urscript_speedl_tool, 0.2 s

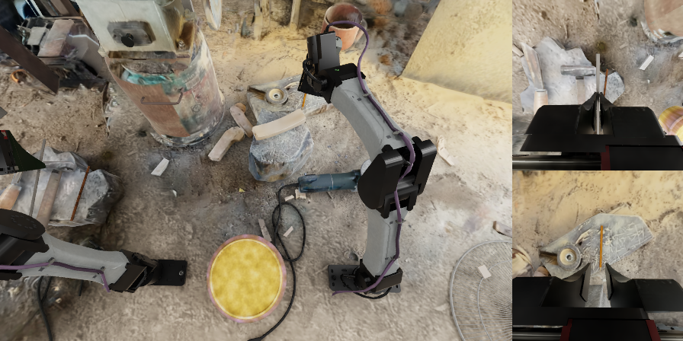R 169 572 510, 9 67 74, 97 11 -22, 29. L -589 529 218, 11 86 50, 99 -16 6, 6. Camera 704, -1 94 35, 100 1 0

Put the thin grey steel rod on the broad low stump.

speedl(in_tool([-0.006, 0.003, 0.023, -0.03, 0.00, 0.00]), a=5) # right
rq_move(168) # right
speedl(in_tool([0.008, -0.145, 0.030, 0.16, -0.06, 0.18]), a=5) # left
rq_move(255) # left
